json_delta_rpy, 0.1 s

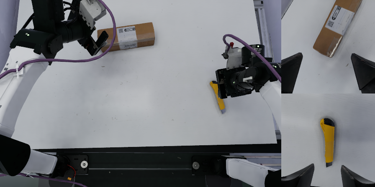R 276 -323 83, 17 0 -98, 19 -98 3, 49. L 474 151 179, 57 -57 -59, -78 -60 -17, 95. Camera 144 0 749, 19 0 -98, 0 -100 0

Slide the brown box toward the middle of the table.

{"right": {"position": {"x": -0.7, "y": -0.9, "z": -11.6}, "rotation": {"roll": -0.1, "pitch": 2.7, "yaw": 0.2}, "grip": 0.50}, "left": {"position": {"x": 8.2, "y": -6.6, "z": -5.6}, "rotation": {"roll": 0.6, "pitch": 0.7, "yaw": -3.0}}}
